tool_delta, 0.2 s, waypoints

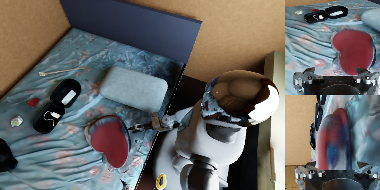R -99 1192 363, -94 31 -15, 30 95 11, 103. L -167 1027 5, -47 64 61, 79 0 62, 103. Camera 1266, 0 87 49, 100 0 0

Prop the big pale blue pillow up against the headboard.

R520469468483514508499 L500500500
